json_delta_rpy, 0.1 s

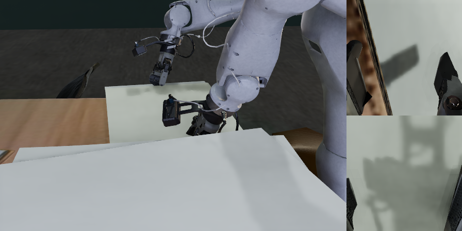R 460 -492 66, 29 39 -87, 21 -92 -34, 86. L 391 -24 68, 40 -37 -84, -6 -92 38, 60. Camera 499 988 579, -6 -92 -39, -100 6 0

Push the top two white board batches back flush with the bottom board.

{"right": {"position": {"x": 0.1, "y": -1.9, "z": 0.1}, "rotation": {"roll": -0.1, "pitch": 0.0, "yaw": -0.1}}, "left": {"grip": 0.49}}
